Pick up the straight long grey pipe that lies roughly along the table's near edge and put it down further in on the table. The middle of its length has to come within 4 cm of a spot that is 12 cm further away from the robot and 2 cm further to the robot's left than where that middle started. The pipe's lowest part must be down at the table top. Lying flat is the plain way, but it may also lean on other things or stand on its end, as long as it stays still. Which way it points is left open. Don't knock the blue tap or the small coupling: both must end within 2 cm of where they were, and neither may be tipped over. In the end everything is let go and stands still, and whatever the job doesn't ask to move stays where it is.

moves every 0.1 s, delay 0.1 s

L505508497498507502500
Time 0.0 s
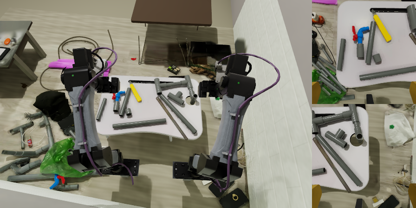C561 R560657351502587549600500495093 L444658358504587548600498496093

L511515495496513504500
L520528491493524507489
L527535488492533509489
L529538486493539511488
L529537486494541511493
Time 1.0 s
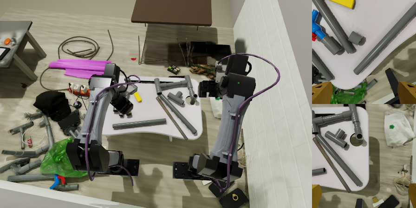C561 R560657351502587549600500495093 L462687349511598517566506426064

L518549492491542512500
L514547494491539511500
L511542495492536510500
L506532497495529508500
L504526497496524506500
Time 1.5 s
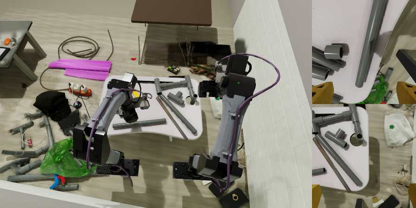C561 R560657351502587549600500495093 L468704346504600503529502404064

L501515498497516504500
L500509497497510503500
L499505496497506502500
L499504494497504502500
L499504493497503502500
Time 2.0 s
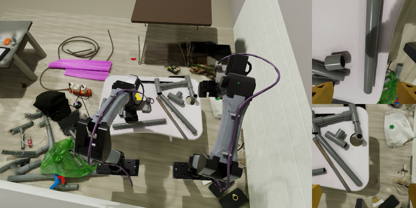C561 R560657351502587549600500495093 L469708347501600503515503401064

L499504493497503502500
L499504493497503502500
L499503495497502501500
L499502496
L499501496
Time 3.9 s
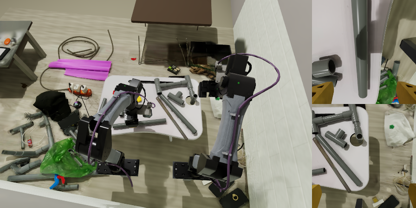C561 R560657351502587549600500495093 L471715343499600497509497400064

L521540518508497497500
L517535520508497497500
L512527519508497497500
L509521517507497497500
L508516515507498497500
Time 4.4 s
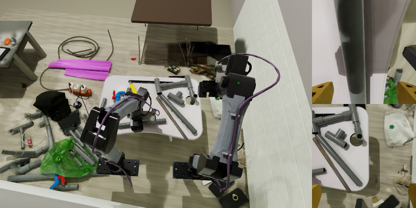C561 R560657351502587549600500495093 L474730343498600497510497401064

L507513513506498497500
L506510510504498498500
L505507508503498499500
L505504508503498499500
L505503508503499499500
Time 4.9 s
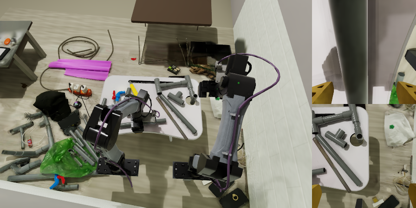C561 R560657351502587549600500495093 L474733343498600497511497401064

L505502508503499498500
L505502509504499498500
L505502509504499498500
L505502509504499498500
L504501508503499499500
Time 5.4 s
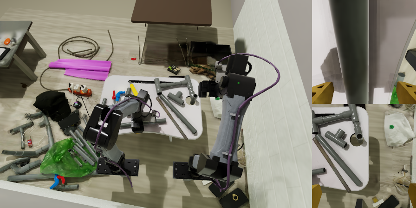C561 R560657351502587549600500495093 L475733344499600498511498401064

L503501505
L502500503
L502499502
hold
hold
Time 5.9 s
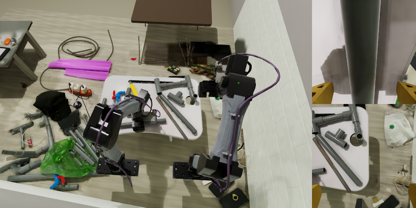C561 R560657351502587549600500495093 L476734345499600500512500401064

hold
hold
L500499501500500500460
L500499501500500500460
L500499501500500500460
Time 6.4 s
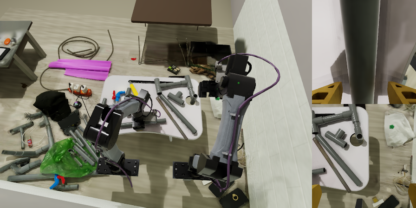C561 R560657351502587549600500495093 L476734345499600500512500401025

L500499501500500500474
L500499501500500500477
L500499501500500500478
L500499501500500500478
L500488501
L500477501
L499464499
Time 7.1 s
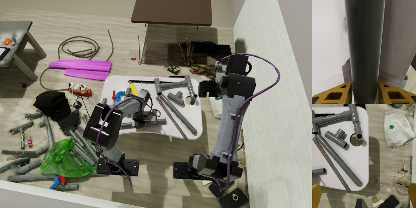C561 R560657351502587549600500495093 L476732346500600500512500401023

L498454496
L497462493
L496475490
L495489488
L495494489
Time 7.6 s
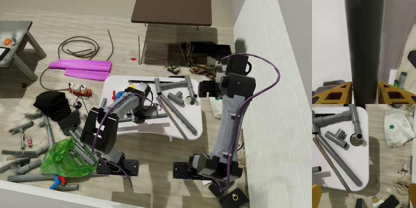C561 R560657351502587549600500495093 L477722347500600501512501401023

L496494492
L497494493
L498494495
L498495497
L499498498
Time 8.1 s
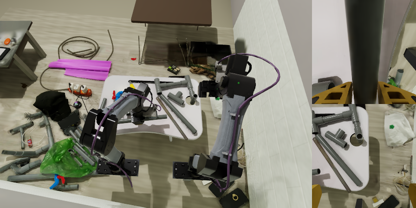C561 R560657351502587549600500495093 L476721346499600500512500401023

hold
hold
hold
L499500507500493500490
L499499514500485500490
L499499527500471500490
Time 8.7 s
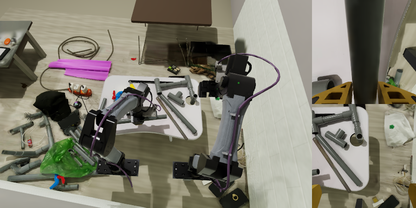C561 R560657351502587549600500495093 L476720346500600500515500401023

L499500538500460500490
L498503545500452500490
L498505546500449499490
L498506544500450499490
L498508542500451499490
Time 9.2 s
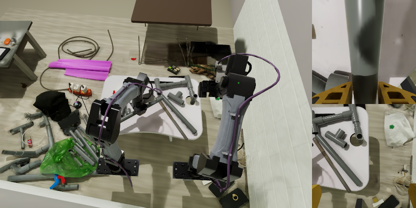C561 R560657351502587549600500495093 L476719362500600503562502422023

L498513533499460499490
L498517526500467499490
L498523516500479499490
L500527514501487499490
L501530513502493499490
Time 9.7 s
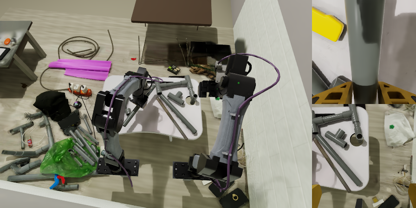C561 R560657351502587549600500495093 L476722369500600501586501448023

L500535510501495499490
L499535506499497499490
L499532505
L498526504499498500490
L498522502498498500490
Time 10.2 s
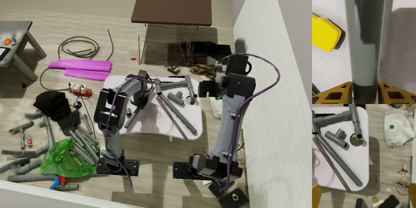C561 R560657351502587549600500495093 L476729369500600501587500450023

L498519503
L498517503
L498516504
L498515504
L498515504
L498515504
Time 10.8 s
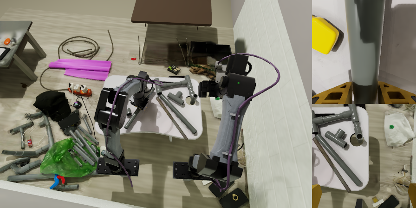C561 R560657351502587549600500495093 L476730369499600499587500450023

L498513503
L499508502
L500503501
L501500501
hold
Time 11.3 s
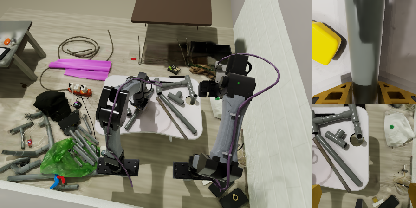C561 R560657351502587549600500495093 L475734370499600500588500452023

hold
hold
L500500499500500500522
L500500499500500500522
L500500499500500500518
hold
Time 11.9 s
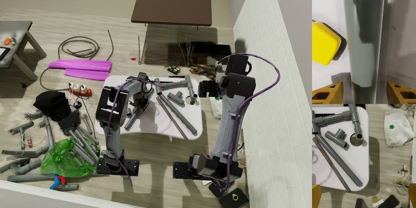C561 R560657351502587549600500495093 L475734370499600499588500452043

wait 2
L501489500
L501479500
L501458500
L501438501
L501423503
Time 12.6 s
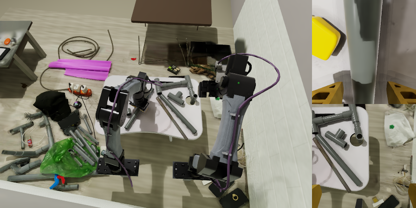C561 R560657351502587549600500495093 L475729371499600498588500452043

L500418499
L498441491
L497465486497500501500
L496483484495500501500
L497487489497500501500
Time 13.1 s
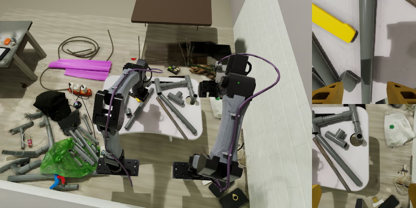C561 R560657351502587549600500495093 L476712372500600500588500452043

L499487493
L499487495
L500487498
L501488500
L501490501
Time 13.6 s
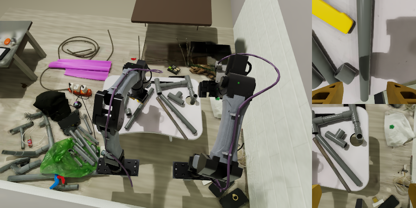C561 R560657351502587549600500495093 L475710370499600498588500452043

L501495501
hold
hold
hold
hold
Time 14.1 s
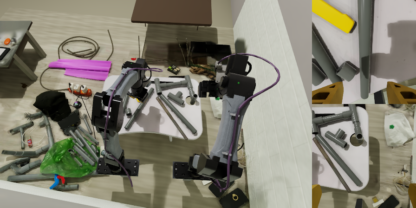C561 R560657351502587549600500495093 L475708370500600500588500452043

hold
hold
hold
hold
hold
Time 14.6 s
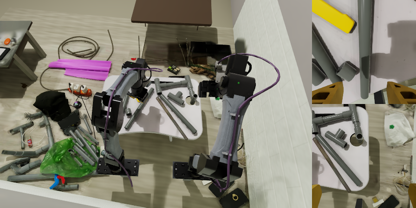C561 R560657351502587549600500495093 L475708370500600500588500452043

hold
hold
hold
hold
hold
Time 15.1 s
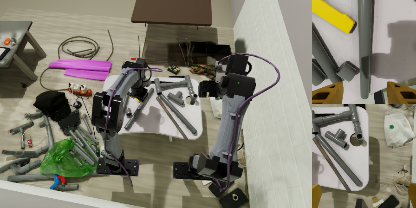C561 R560657351502587549600500495093 L475708370500600500588500452043

done
